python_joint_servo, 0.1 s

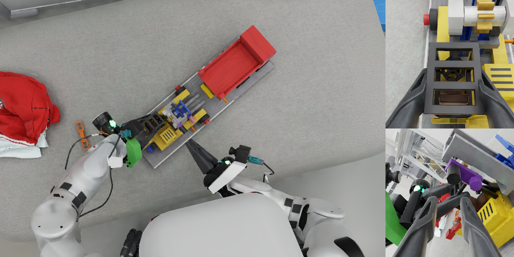R joints -15 -23 61 -3 81 -1 -37, 247 -11 118, 88 47 1, 25 -44 -87, 19. L joints -66 39 -99 21 -61 -16 -11, 317 72 85, 39 -78 -49, -89 -45 0, 33. Camera 204 9 1023, 9 -3 -100, -22 -97 1
right.servo_j([-0.267, -0.402, 1.062, -0.051, 1.413, -0.023, -0.637])
right.gripper.move(0.019)
left.servo_j([-1.145, 0.673, -1.720, 0.364, -1.057, -0.276, -0.192])
left.gripper.move(0.033)

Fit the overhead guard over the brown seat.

right.gripper.move(0.020)
left.servo_j([-1.145, 0.673, -1.720, 0.365, -1.057, -0.277, -0.193])
left.gripper.move(0.041)
